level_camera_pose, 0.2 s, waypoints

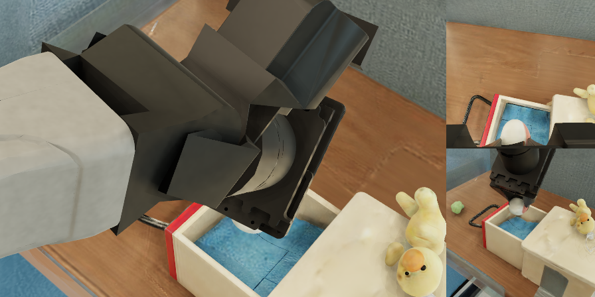R 25 459 304, 26 77 58, 87 7 -48, 29. Camera 593, 0 79 61, 100 0 0
R506615326526577558587507452029

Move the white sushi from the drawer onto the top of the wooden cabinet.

R512613314518581555593504463024
